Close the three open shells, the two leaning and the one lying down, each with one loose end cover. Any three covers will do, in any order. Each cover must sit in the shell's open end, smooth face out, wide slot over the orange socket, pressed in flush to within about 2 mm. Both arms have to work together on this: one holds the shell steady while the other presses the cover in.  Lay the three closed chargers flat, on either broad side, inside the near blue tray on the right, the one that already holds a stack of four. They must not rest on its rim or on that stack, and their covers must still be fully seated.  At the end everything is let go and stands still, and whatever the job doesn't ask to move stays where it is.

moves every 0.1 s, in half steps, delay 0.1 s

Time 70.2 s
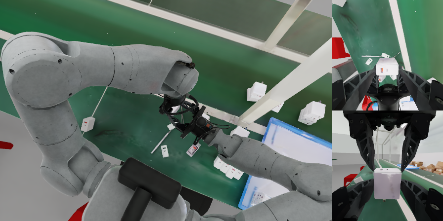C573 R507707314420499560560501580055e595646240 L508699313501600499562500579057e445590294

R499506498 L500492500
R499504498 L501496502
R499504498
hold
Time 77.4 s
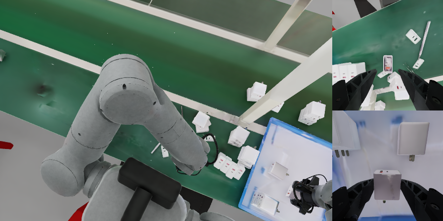C573 R634748233497600501555501584055e596628193 L528732277514598517424500565051e481602290

R501504497 Le494512523
hold
hold
hold
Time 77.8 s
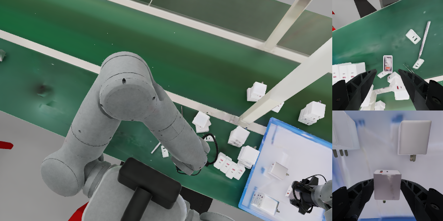C573 R634749233497600501555501584055e596629193 L528732277514598517424500565051e481603292

R502510499 L501510506
R500518500 L502522508
R499518498 L503536510
R499514498 L505544511500502500500e516544532
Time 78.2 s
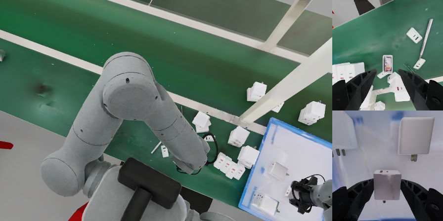C573 R634751233498600501555501584055e596630192 L529735278515597517424500565051e482606293

R499506498500500500516 L505544509e514550540
R499502498500500500516 L500544504
R500500500500500500514 L500534504
L501526506
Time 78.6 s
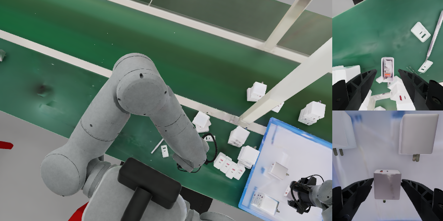C573 R634752233498600501555501584070e597631192 L530743279515597517425500566051e486614298

R500494500 L500514504500500500460e496526527
R499488498 L499506503500500500460e489524531
R498468501 L498502496498498501462
R498452501 L498502496498500501472
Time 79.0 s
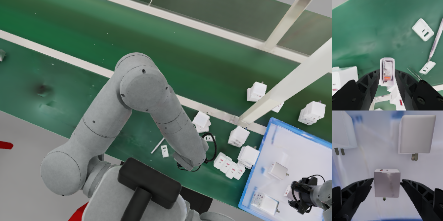C573 R635750233498600501555501584070e596629192 L531745280515597517425500566028e486617301

R501424502 L498494496498500501472
R500406500 L498488496498500501472e485504519
R497392504502500499500 L496472505496504505490e470496524
R492388506504500500500 L492462506492506506490
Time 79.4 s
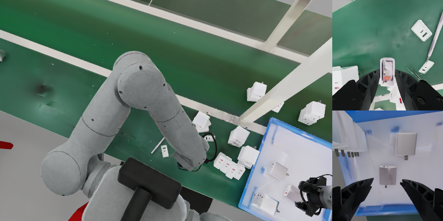C573 R634735233497600501555501584070e591618192 L530743280514598516425500567028e483617303

R470402516512502505500 L485446519486512512490
R451418523519506511500 L479436524481518519490
R420450532525510519500 L476432537475520522490
R402470541532512522500 L474434541472522524490
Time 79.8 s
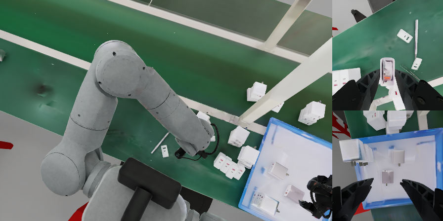C573 R624716237489599513559495581070e582608187 L525731283500600499436501577028e472612308

R381490548536512526508 L476446541474518520490
R375496551539512527508 L481456537480516517490
R370500549539512532505 L484472526486512512490
R370500549537512533500 L491482518490506507490e487516518
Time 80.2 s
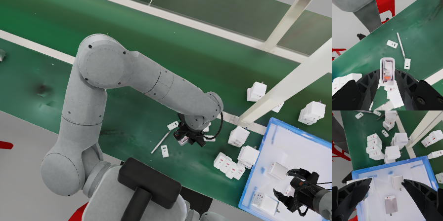C573 R603715247475590537566488574077e577606179 L520722288487598485445506583028e465611311

R371500551536512535500 L494494510496502505490e490516516
R366500551536510535500
R366502551536510535500
R364500550535508538500
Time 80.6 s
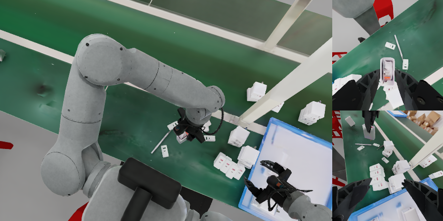C573 R578715257461569561575485564077e577611174 L519721290485597482446507584028e464613313

R365500549534506541500
R367500548534506541500
R367504548534506539500
R368506545532504540500 Le492512511
